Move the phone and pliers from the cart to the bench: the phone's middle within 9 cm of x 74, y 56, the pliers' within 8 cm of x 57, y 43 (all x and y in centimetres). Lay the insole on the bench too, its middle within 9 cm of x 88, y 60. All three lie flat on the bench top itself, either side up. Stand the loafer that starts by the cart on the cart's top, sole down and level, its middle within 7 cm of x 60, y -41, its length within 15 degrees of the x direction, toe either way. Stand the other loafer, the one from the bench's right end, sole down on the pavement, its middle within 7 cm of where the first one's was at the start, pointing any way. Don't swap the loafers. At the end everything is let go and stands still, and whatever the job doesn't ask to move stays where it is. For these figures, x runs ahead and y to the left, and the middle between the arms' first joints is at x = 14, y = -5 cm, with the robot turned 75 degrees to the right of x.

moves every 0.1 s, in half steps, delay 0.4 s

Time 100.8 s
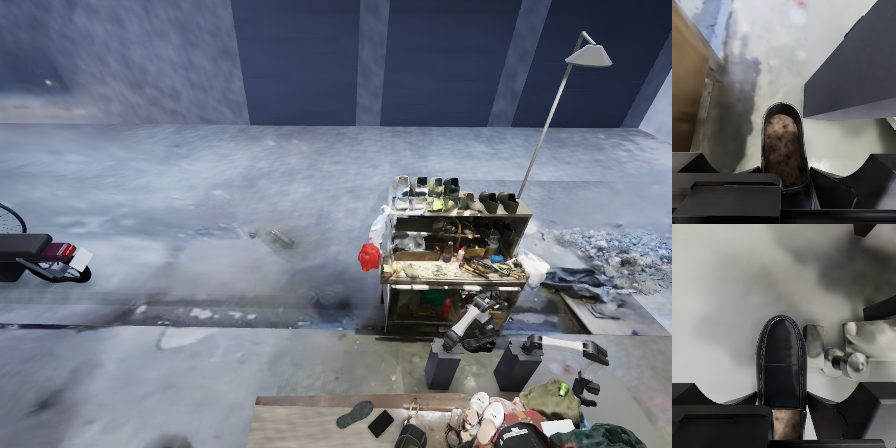C537 R867999490482588456402481503070 L762999583549586487505483402072

R532458483492494495490 L511464517509500495490
R532458483492494495490 L514464518510500492490
R532458483492494495490 L516462519510500492490
R530460484492496495490 L516466519508500493490
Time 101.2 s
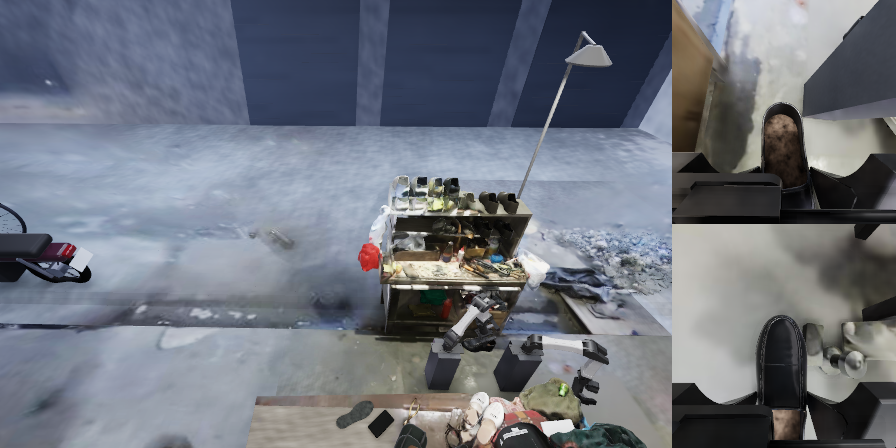C537 R867999491482588455402480501070 L761999583548587487506483402072

R522472489494498496490 L515476516506500493490
R507486495 L505490509
R493500503 L500500504
R487506505 L499502503
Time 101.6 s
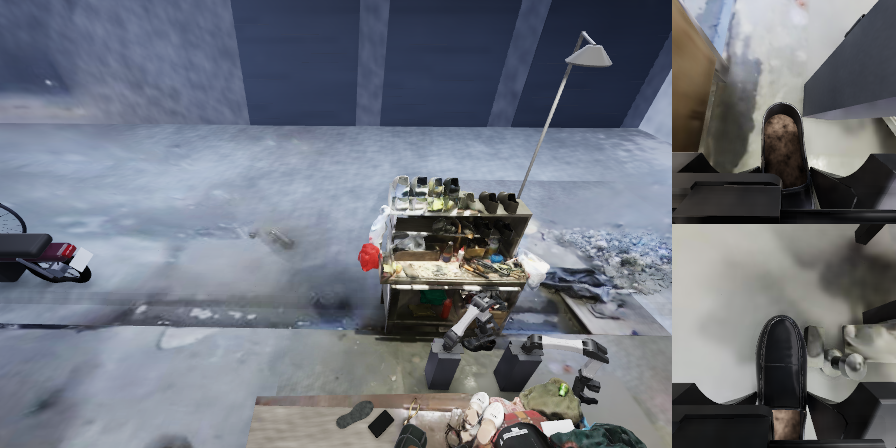C537 R870999490484587453402482500070 L762999584549587489506484401072

R491506504
R494504502
R498504501
R498504501
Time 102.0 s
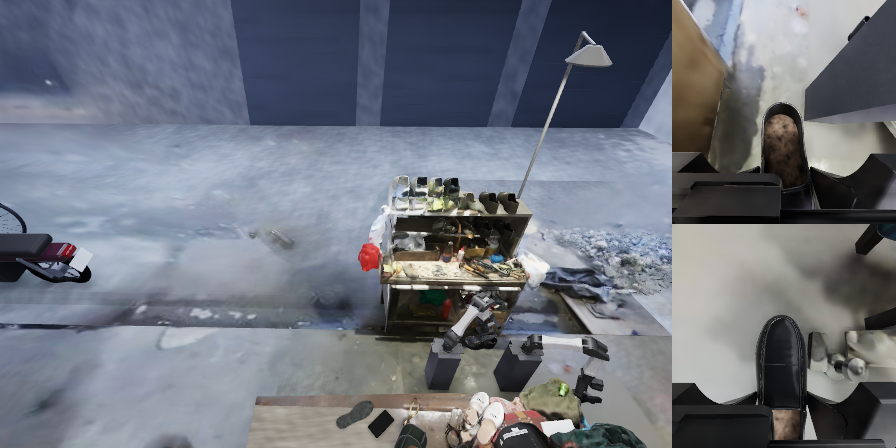C537 R872999489486586451401484499070 L763999585550586490506486401072

R498504501
hold
hold
hold
R499504503
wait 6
R498492522499492503490 L489474498500498504490
R497482546500484504490 L479446495501494508490
R496472566500478506490 L469420493501492513490
R504468554499482503490 L474424495500492511490
R519454544497482497490 L471424498497490510490
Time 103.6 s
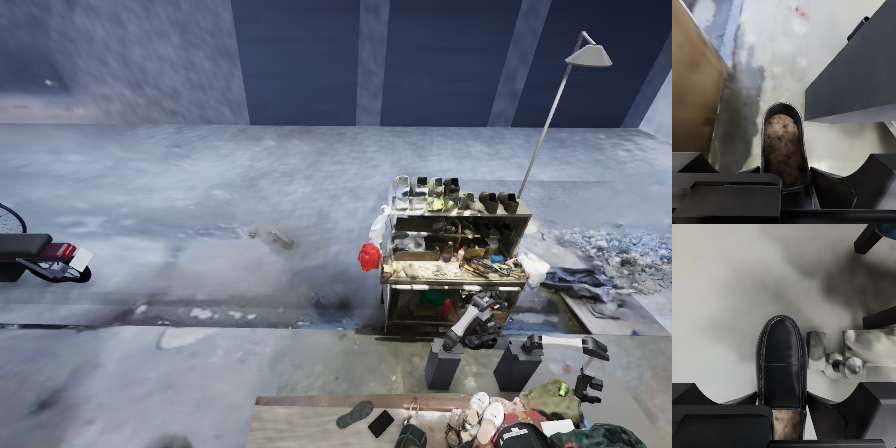C537 R872999489486586451401483499070 L763999585550586491505486401072

R530446538493482492490 L459430494497486514490
R529442547493478492490 L448424488494484517490
R526452539493482494490 L453438488495484515490
R522458545495482493490 L455434494494482513490
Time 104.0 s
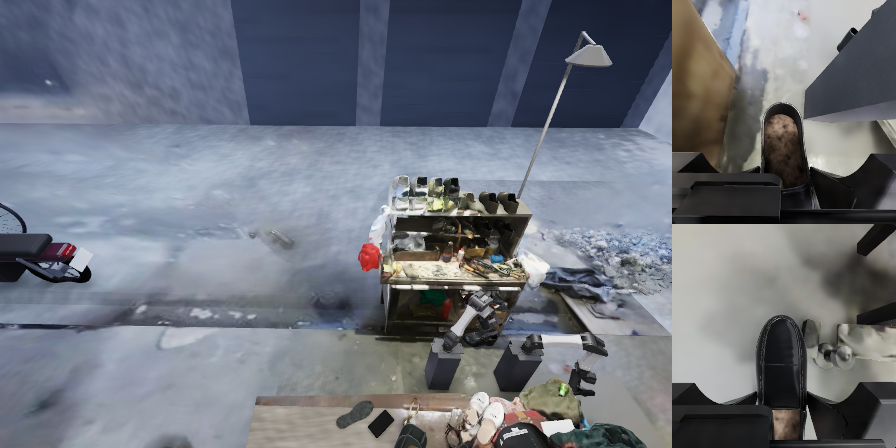C537 R867999500485586452404476488070 L762999586549587493507488401072

R518458547495482493490 L452434497494478513490
R513454555495480493490 L445424498495474515490
R515458544495484493490 L454436498496478512490
R518460547496484491490 L458432501497476508490
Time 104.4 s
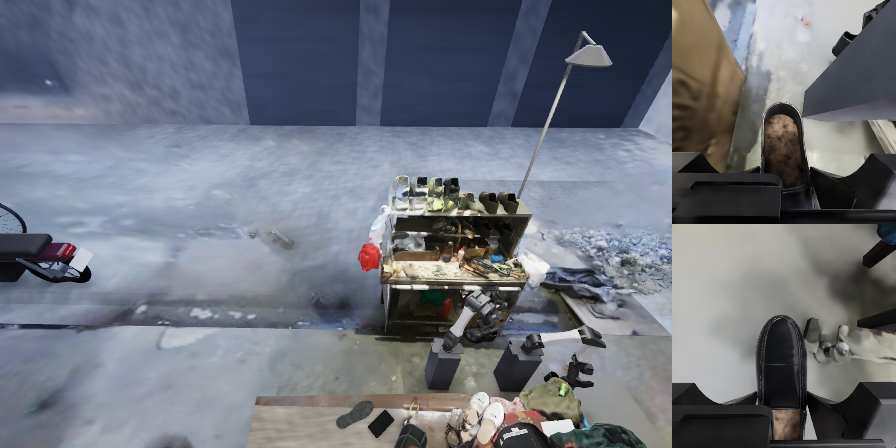C537 R869999508491586449405477478070 L759988585548588496512489401072

R519458548498484488490 L459430505497474508490
R512456558498482488490 L456418508496470506490
R514462548498484490490 L467428509497476503490
R515464550498484488490 L473422513498474501490
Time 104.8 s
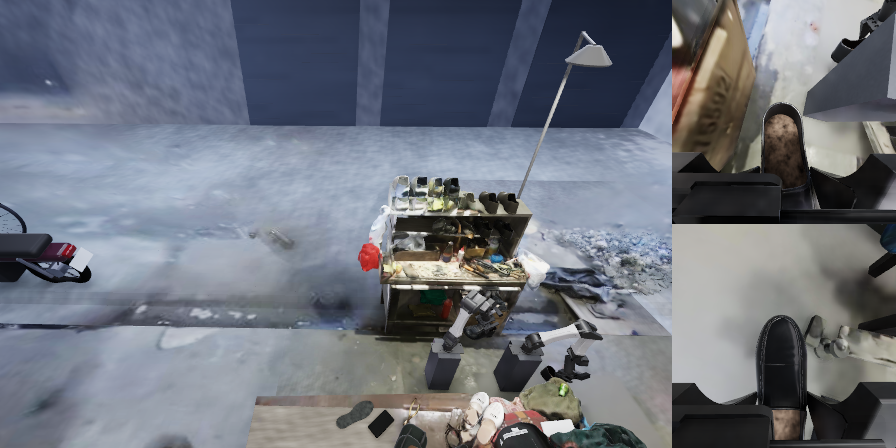C537 R868999517497585448409476467070 L754977586546589500521490403072

R514464553499484486490 L473420515499470498490
R509460561499482486490 L468410517499466498490
R511464551499484487490 L473422515501472497490
R512466553501484487490 L473420515500470496490
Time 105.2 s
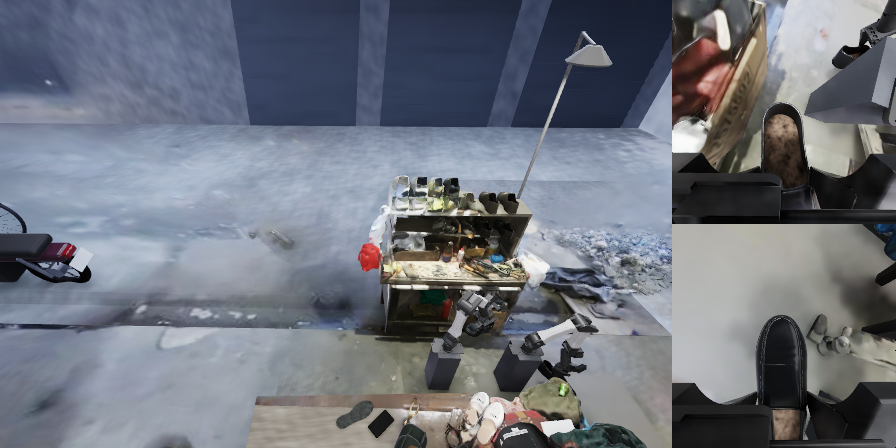C537 R868999526504585448412478457070 L749967587545589505532489406072

R509464557501484485490 L469420510500468496490
R502462566502482484490 L461410511498464494490
R504468554501486487490 L469424510500472494490
R503470552503486486490 L468422506500470494490
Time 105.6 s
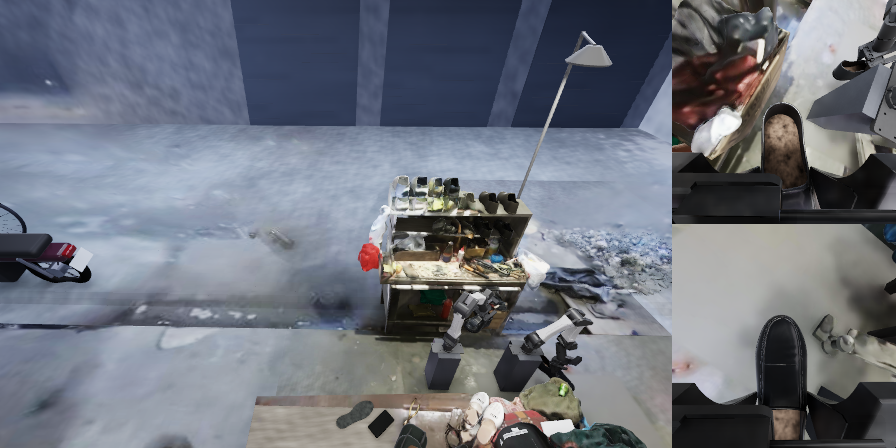C537 R867999535512585449417480448070 L747956590546588512543490411072

R499468554505484485490 L464424501500470494490
R489464565505480485490 L454414497497466493490
R495470553506484487490 L463428499500472494490
R494470556508484486490 L463424497501470491490
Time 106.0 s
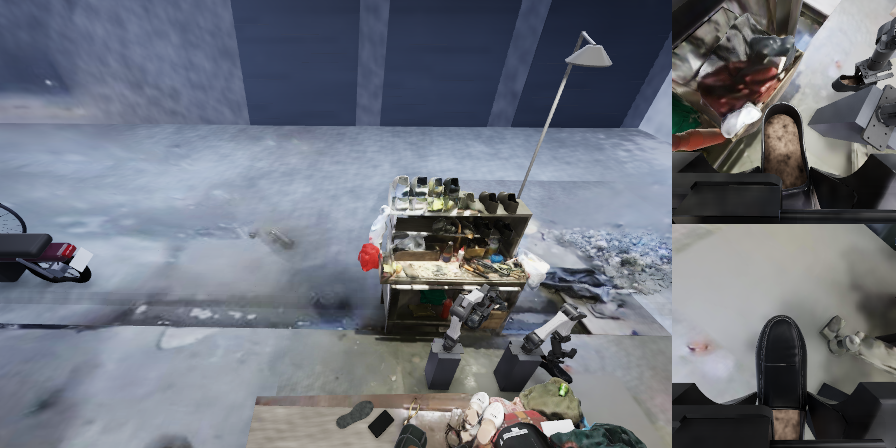C537 R865999544521585451423484439070 L743944592548586520555489417072

R488470558508484486490 L459428494499468492490
R476466565509480486490 L450422494498464490490
R467466575510474487490 L447414497502460489490
R462468573512474487490 L447414497502458489490
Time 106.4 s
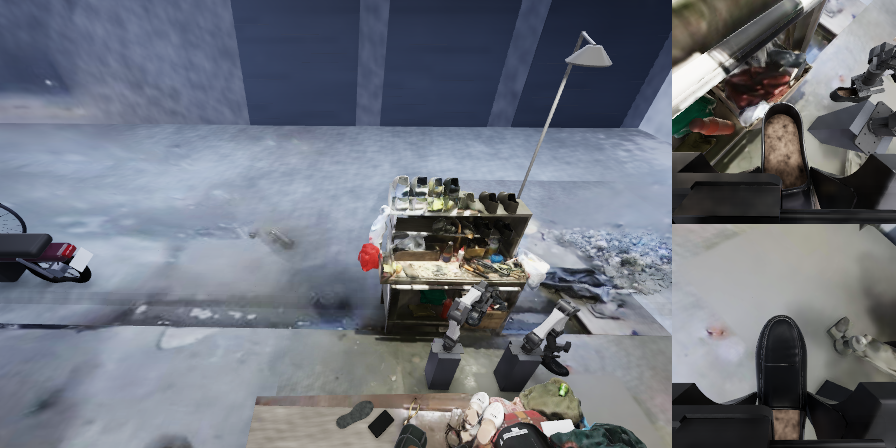C537 R862999552529584455430487430070 L738934592548583527565487425072

R465472565513478489490 L452424497501460491490
R458476563513478490490 L453432501499460492490
R454478565515476490490 L454436503499458492490
R454480563516478492490 L457440504499460492490
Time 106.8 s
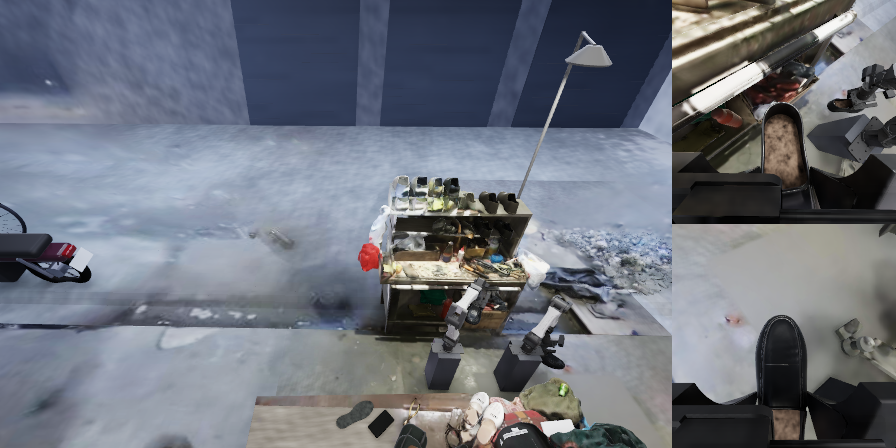C537 R857999561539584462440492420070 L731923592547580536575484436072

R447484563517476493490 L457440510502460493490
R445486562518478495490 L458438514503458492490
R443488559518478497490 L461444515503460492490
R437492554517478500490 L463446521503458492490
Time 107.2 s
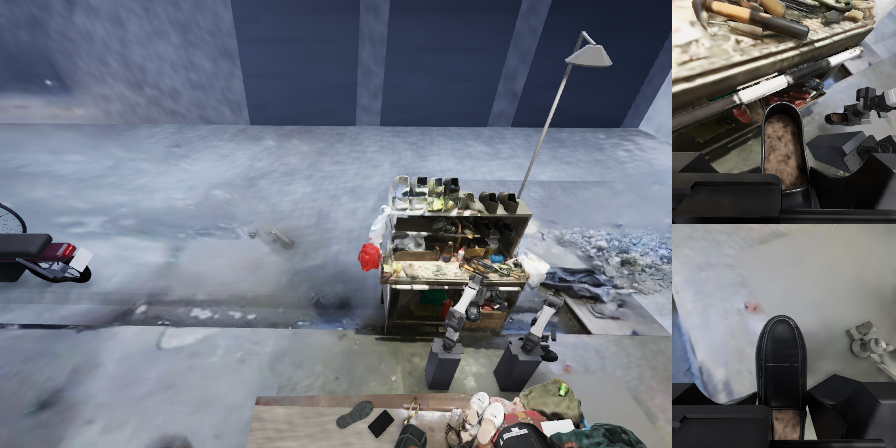C537 R848999570546584472454496411070 L725913593543578545585482451072

R432494552519478504490 L464446525503458492490
R432496550517480504490 L467448526503460492490
R425498549517478506490 L471452535504458494490
R421500546516480509490 L472458543502456495490
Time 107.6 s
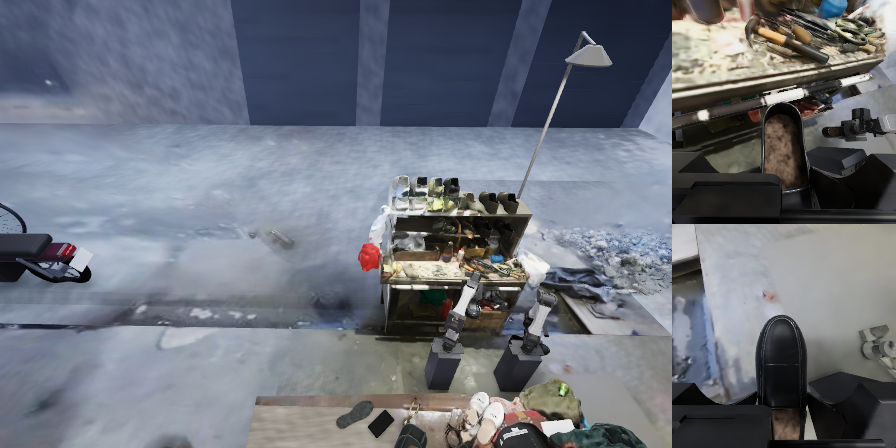C537 R839999578551584484469501405070 L719905596536576554592480467072

R422502537515480511490 L472464545503458497490
R417508530511482513490 L470462550505458496490
R414512521508482514490 L469460553505456496490
R414514516505482513490 L471460552507458495490
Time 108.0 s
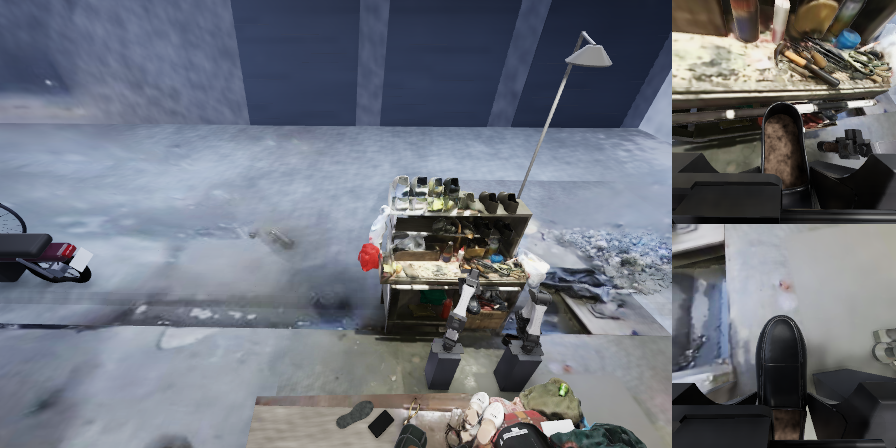C537 R828999584553585495484505401070 L715898600529573562596477483072

R411518509503482514490 L470462557507458495490
R410520507501482514490 L469466557507456495490
R414520505501482514490 L468466555507458495490
R413522502499480513490 L465468559509458495490
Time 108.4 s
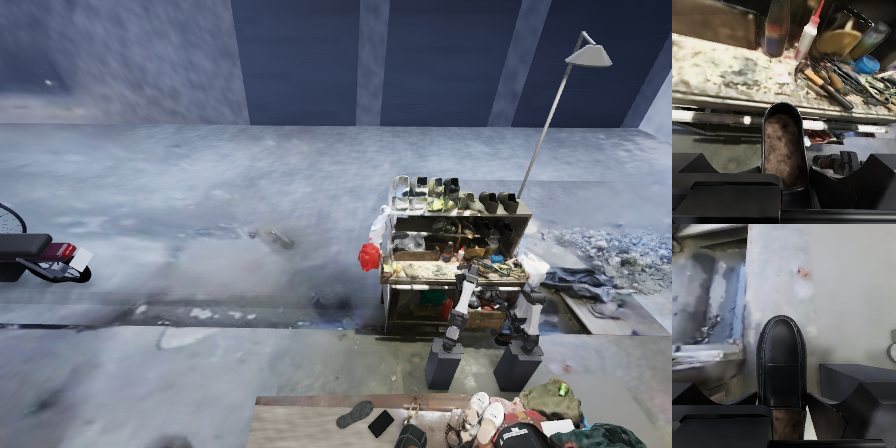C537 R816999589550587507498508400070 L711893607517572567597476501072

R411524498498478511490 L463468559509456495490
R416524494498478511490 L462470558509458495490
R415530490497476510490 L460470563509456495490
R418534487495476508490 L455474567510454494490
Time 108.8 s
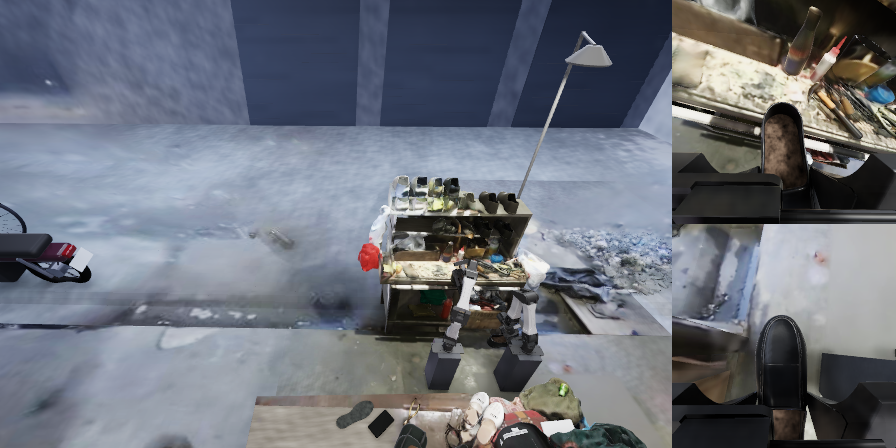C537 R804999589545588513513509401070 L707888615505570571595475518072

R425532489497478508490 L457476560509458495490
R424536491497474508490 L452480564510456494490
R424542491498470505490 L445480569510454494490
R437538492497476503490 L452482559511460496490
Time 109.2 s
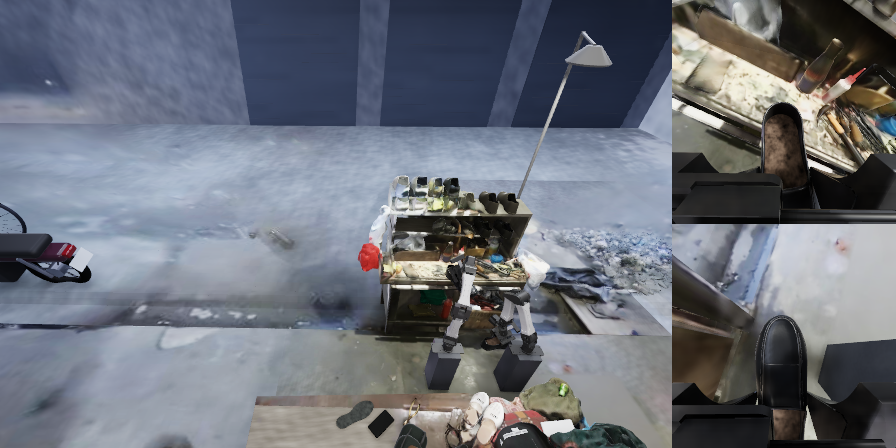C537 R792999589541589519528507404070 L702885624493568573590473535072

R440540495497474503490 L447486563511458496490
R445542498496472501490 L444490565510458494490
R453542495498474501490 L443488563510460494490
R455548494497470499490 L435494566510458494490
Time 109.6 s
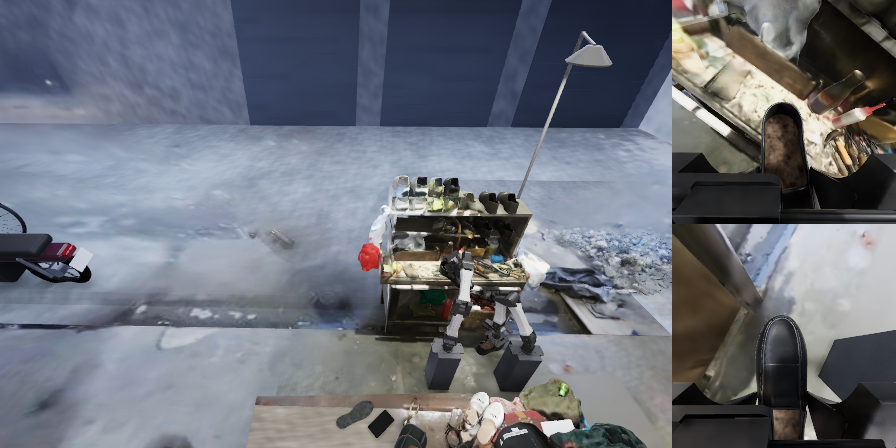C537 R781999587538589524544505411070 L695883634480567572581470551072

R459548494499468496490 L434500562510458494490
R463550497498468494490 L433502560510458494490
R465552499500466494490 L427504561511458496490
R467552498502466493490 L423504560511458496490
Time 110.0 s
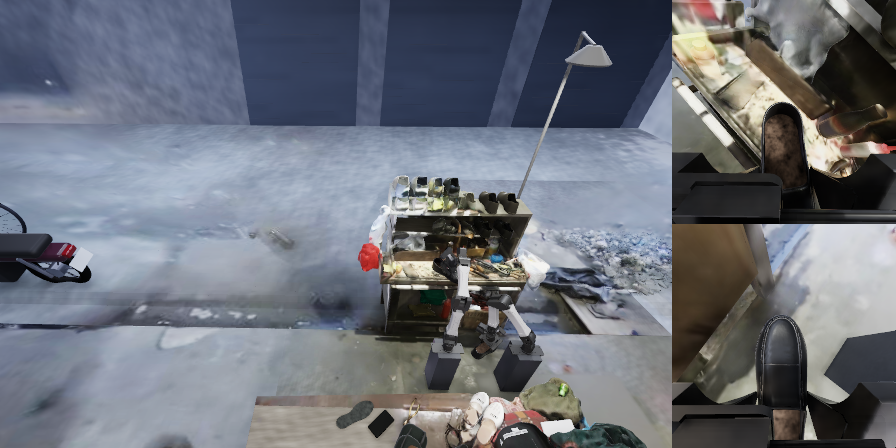C537 R773999587535590528556504417070 L687883643468566568569467564072

R471552496502466493490 L421504556513458495490
R476556492501466491490 L419508555512458498490
R479556491501468491490 L425512549510462498490
R483552494502470493490 L433510543510466498490
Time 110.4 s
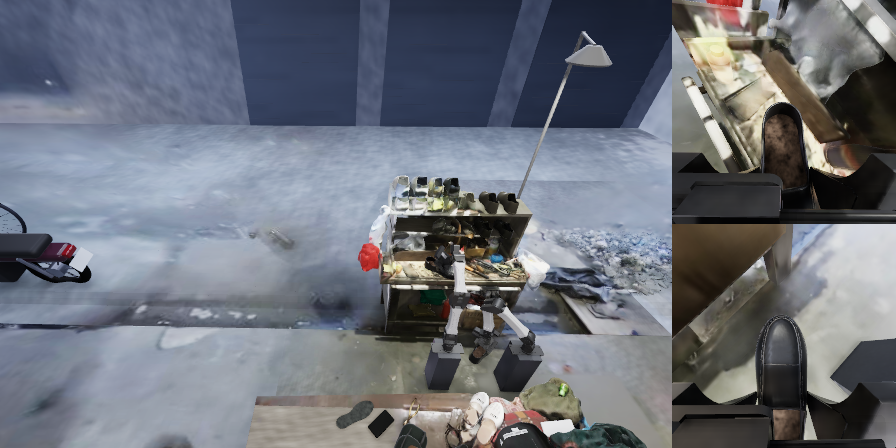C537 R767999586532589532569502427070 L677886652458566562556465575072

R488534496502478495490 L450506530508474499490
R490528502503486497490 L466510522503480501490
R494526502501490497490 L479514517498486505490
R500528500501492497490 L485518517496490506490
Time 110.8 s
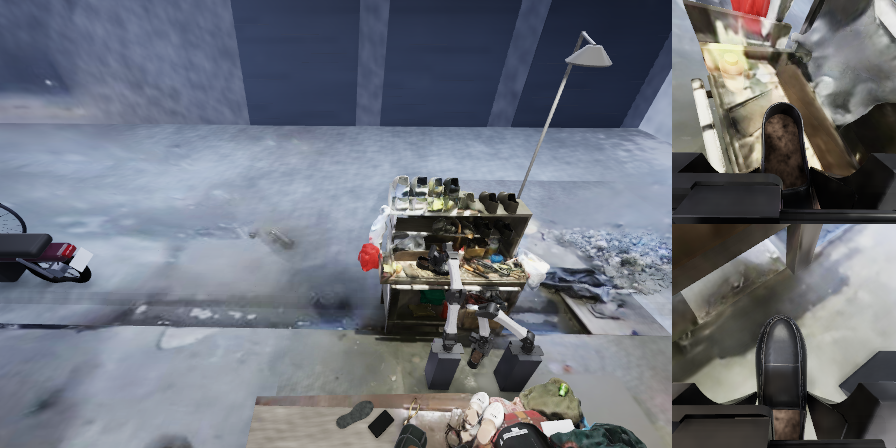C537 R763999585530588537579499439070 L665889660449566555541462583072

R501526497501494497490 L486522514494490507490
R498518501 L487518511495492504490
R500516500 L488512509500492504490
R500514500 L490508506501492504490
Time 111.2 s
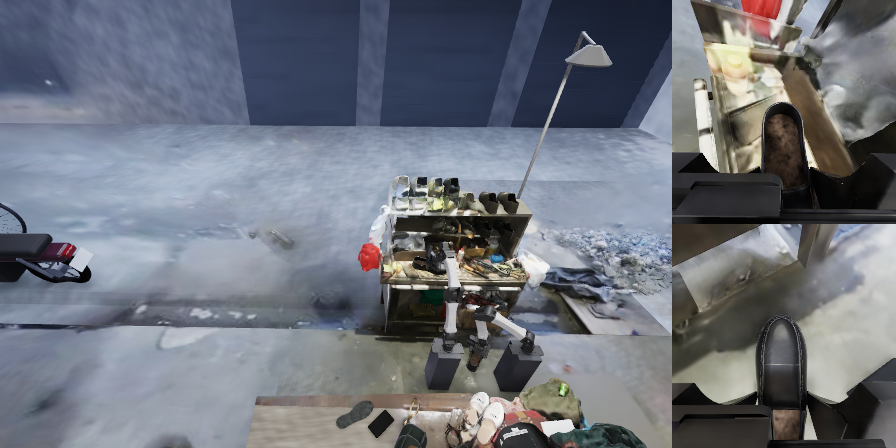C537 R762999585528588539583498445070 L661892663445566551535463586072

R500516500 L491510504503492503490
R500516500 L491504505506492504490
R503514497 L491494505510494505490
R505514496 L494490507510494503490
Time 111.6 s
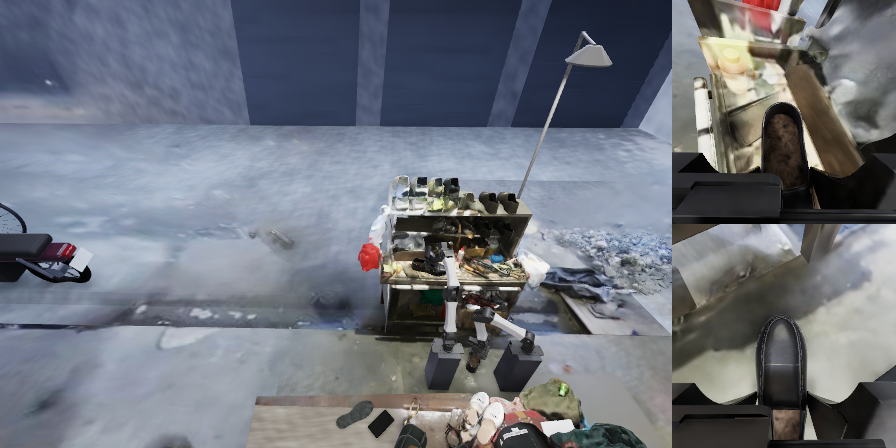C537 R761999585528587540584498446070 L660897664444568547535469588072

R505514496 L492490507508494503490
R507514495 L492490507508494503490
R507512495 L492490507508494503490
R505512496 L490490508508494503490
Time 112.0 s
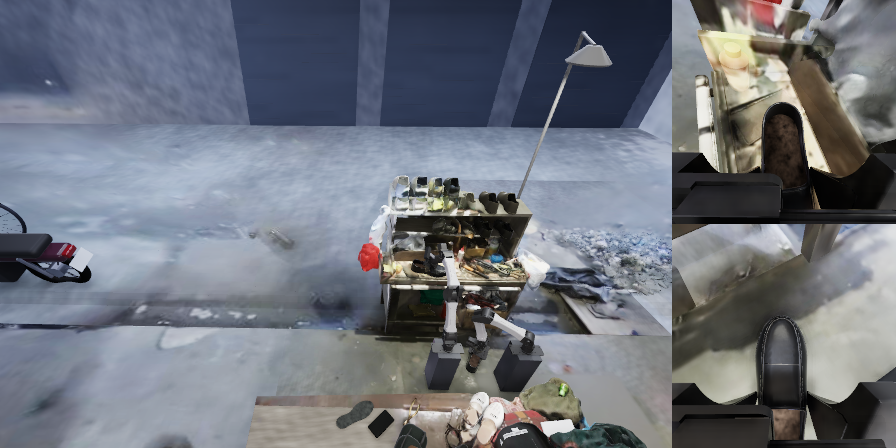C537 R761999585528587540584498446070 L660899664443569545534470589072

R505512496 L490490508508494503490
R507512495 L492490507507494502490
R507512495 L494492507505496502490
R507512495 L497492503
R507512495 L501496502
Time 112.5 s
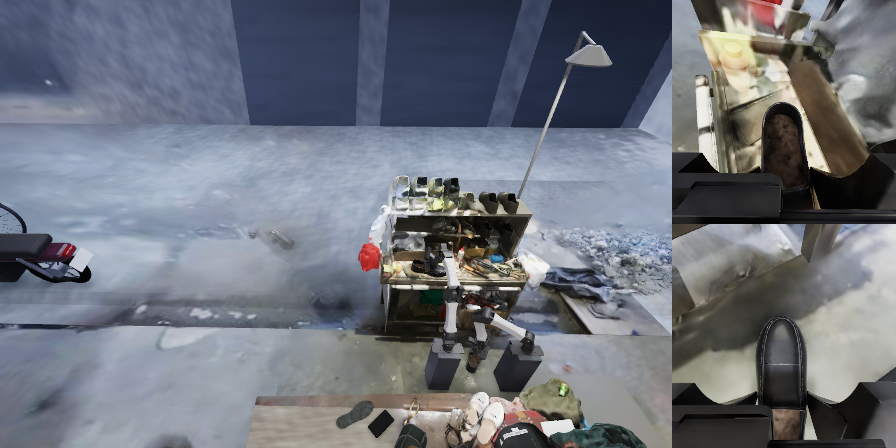C537 R761999585528587540584498446070 L660899664443568545534470589072

R505512496
R505512496
R507512495
R507512495499496498514 L502498499499502498514
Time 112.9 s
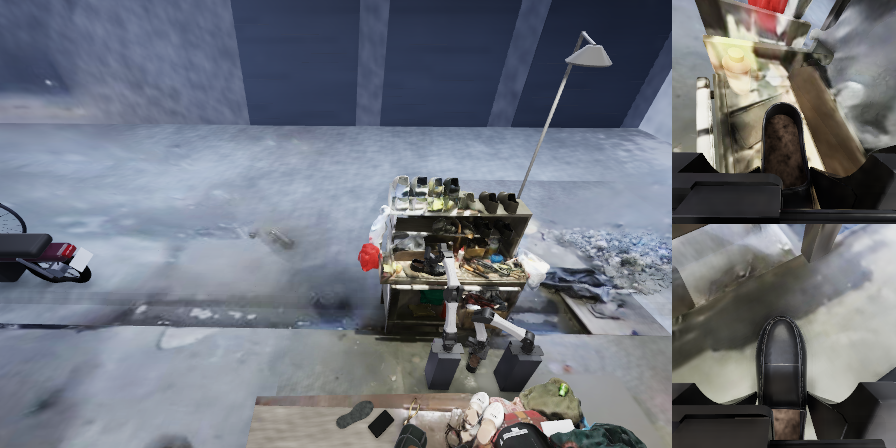C537 R761999585528587540584498446070 L659898665440566546532468589072

R507512495
R505512496 L504506499
R505512496 L504510499
R505510496 L503514497
R504508494 L504518494493502498500
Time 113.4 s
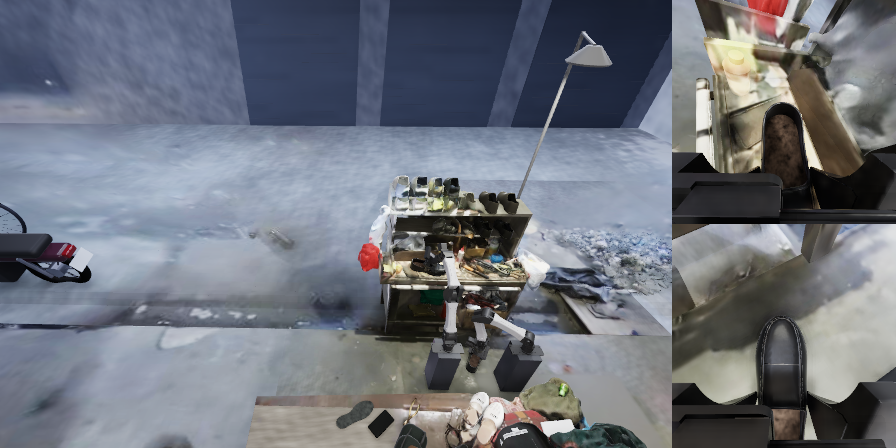C537 R761999585528587540584498446071 L659897665440565546532466589072

R504508494 L504518494493502498500
R504508494 L504518494493502498500
R504508494 L502514495493502498500
R501494491 L510500487
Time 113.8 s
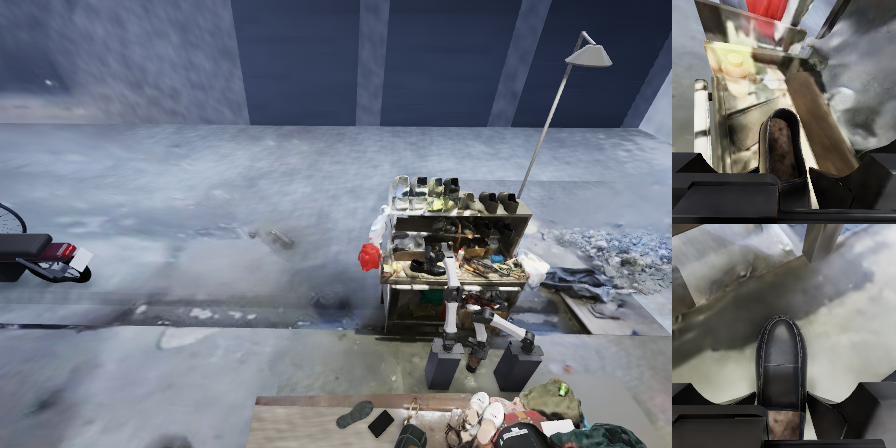C537 R762999585528587541584498447074 L659896665440564548532464588074

R498482488 L517488478498502501500
R494470485 L522480468
R490458485 L526472458
R487446484 L528464446500498500500
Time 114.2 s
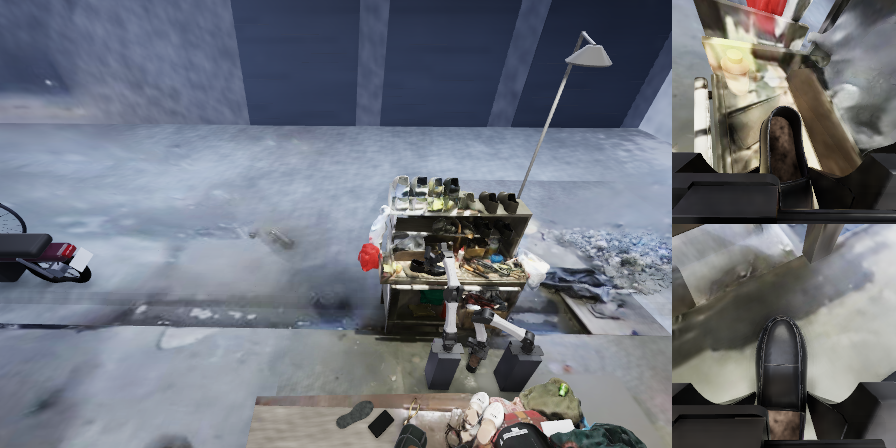C537 R762999585528587541585498447074 L659897665441565547532466588074

R484440487 L524458439503496501500
R481436490 L516458431503496503500
R482434492 L509462430503496503500
R484442491 L506470438503496503500
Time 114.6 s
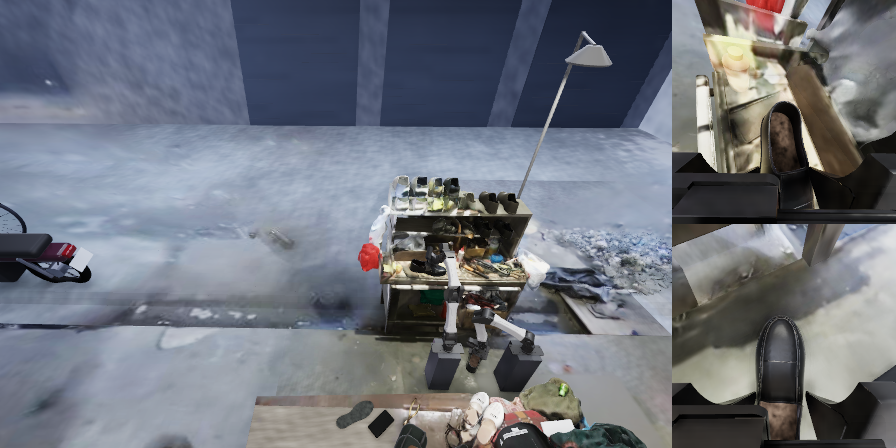C537 R762999584528586542585497448074 L662896663442566547533466588074

R488450492 L502476450503494503500
R495458491 L502486461501494504500
R498462490 L500492468500496504500
R498466490 L499492470
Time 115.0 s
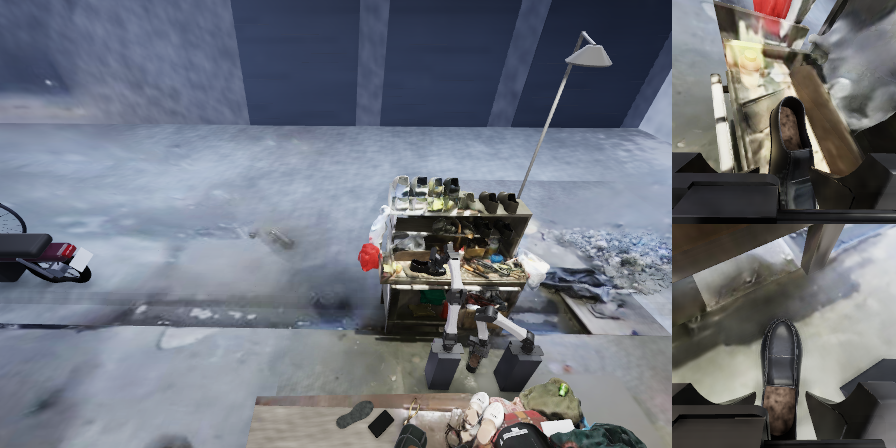C537 R760999583528586542586498448074 L666891655443566549534465587074

R493470492 L499488470
R492470495 L498486473501496504500
R492470495 L499486470501496504500
R492470495 L497488471
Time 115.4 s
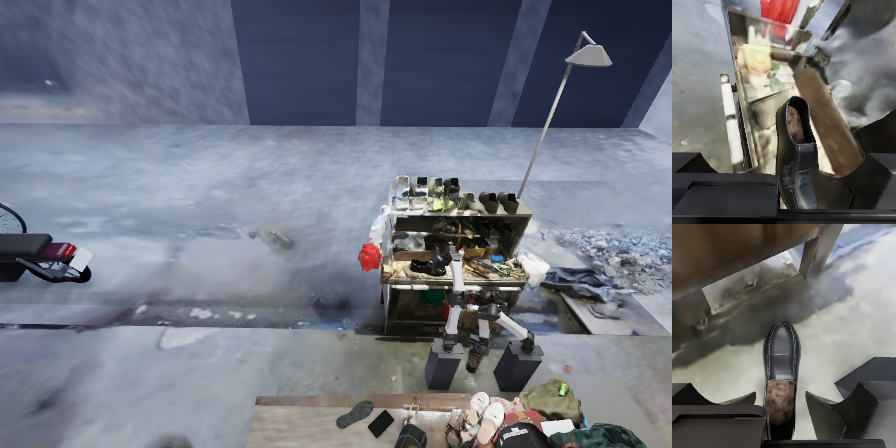C537 R760999582528586542585497448074 L667890650443566549533464587074

R492478495 L497490475
R492484495 L495490482
R492488495 L495492487
R492488497 L495492487
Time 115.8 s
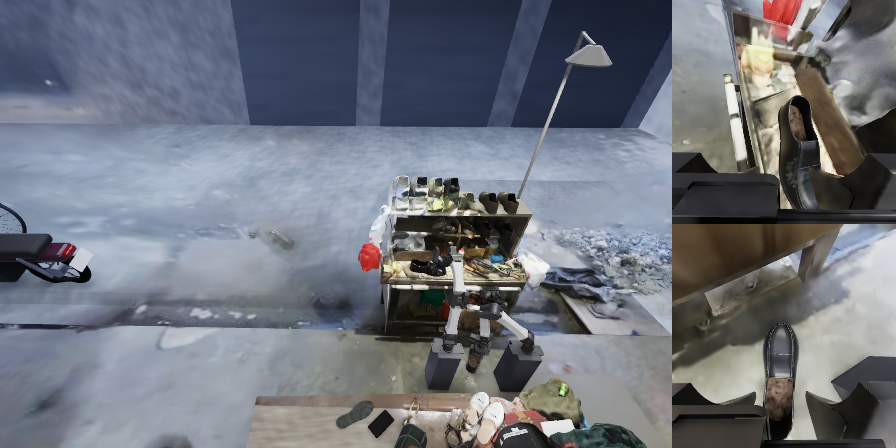C537 R760999582529586542585497448074 L668889648443566549533464587074

R492488497 L495492487
R490490497 L496492489
R492494497 L496492489
R496500495 L496494491
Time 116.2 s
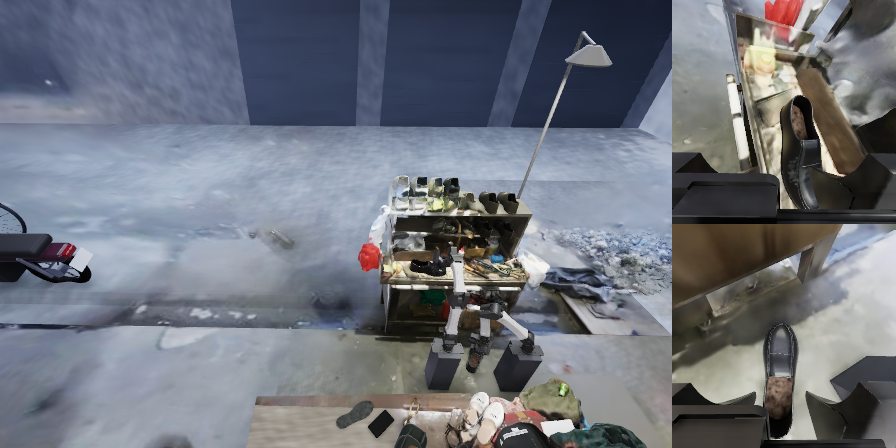C537 R760999582529586542585497448074 L668889647442566549533464587074

R502502493 L498494494
R500502496
hold
L501502504
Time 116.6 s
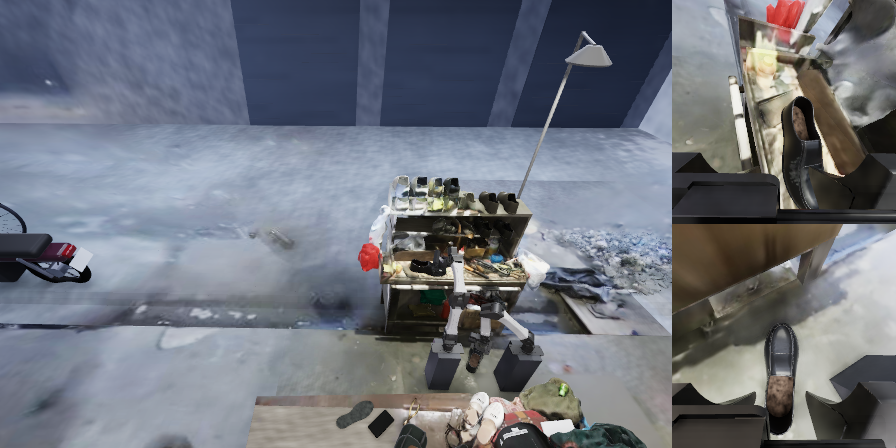C537 R759999582529586542585497447074 L667888646441565548532465588074

L501502504
L501502504
L501502504
hold
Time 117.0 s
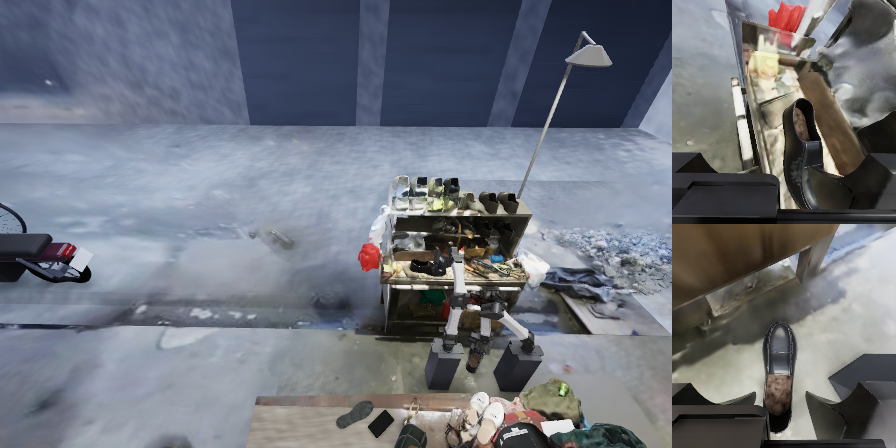C537 R760999581529587540585497447074 L667887645440564548532464588074

L501502504
hold
hold
hold
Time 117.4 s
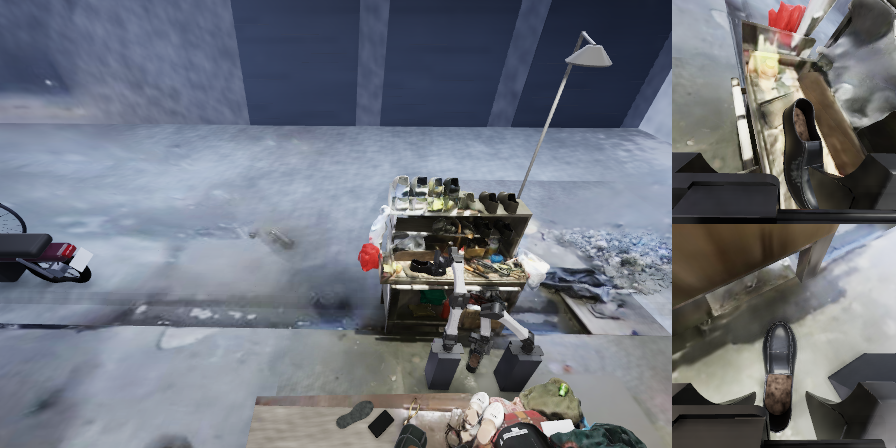C537 R760999581529587540585497447074 L667887645440564548532464588074

hold
hold
hold
hold
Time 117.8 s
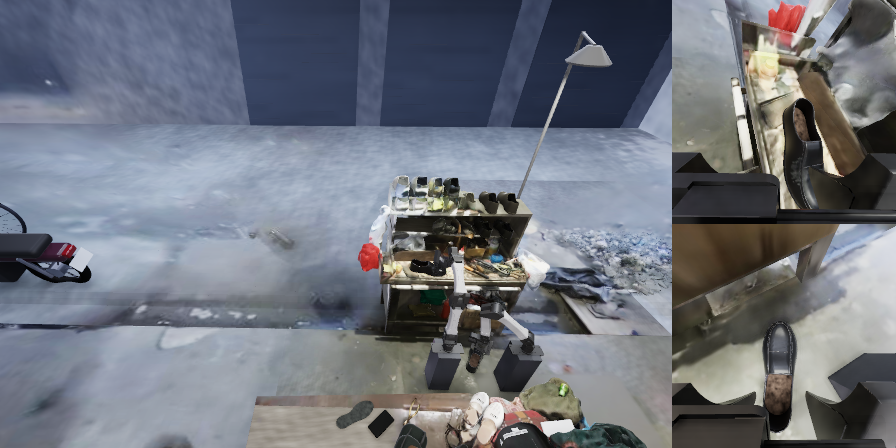C537 R760999581529587540585497447074 L667887645440564548532464588074

hold
hold
hold
hold
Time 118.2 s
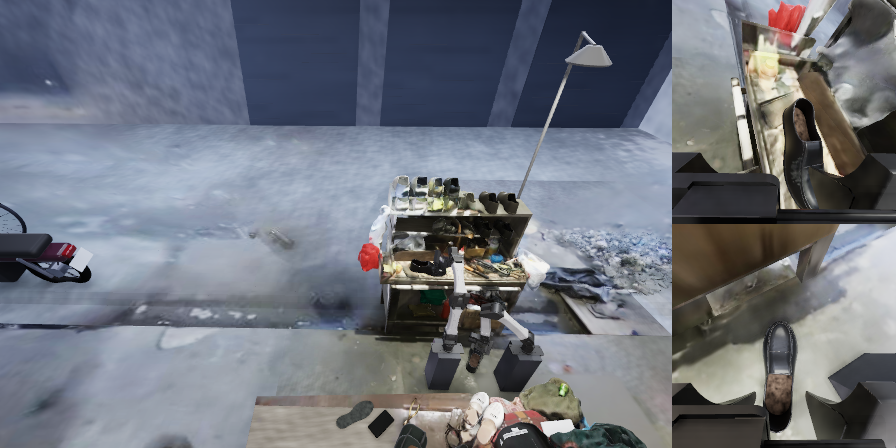C537 R760999581528587540585497447074 L667887645440564548532464588074

done
